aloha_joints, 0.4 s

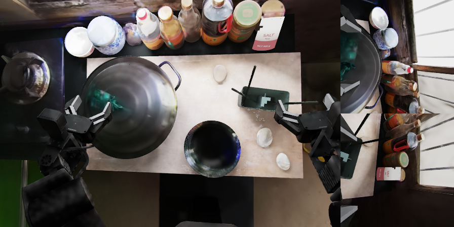R joints 25 -9 -11 -160 -21 80 -2, 356 -231 249, 79 11 -60, 13 -99 -2, 107. L joints 27 3 22 -155 -15 66 -45, 346 319 253, 81 -17 -56, -21 -98 -1, 88. Camera 280 12 871, 5 14 -99, 1 -99 -14
[0.473, 0.057, 0.389, -2.699, -0.260, 1.158, -0.792, 0.82, 0.434, -0.155, -0.186, -2.786, -0.373, 1.396, -0.034, 1.00]

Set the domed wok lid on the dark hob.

[0.602, 0.016, 0.338, -2.694, -0.123, 1.034, -0.582, 0.66, 0.434, -0.155, -0.186, -2.786, -0.373, 1.396, -0.034, 1.00]
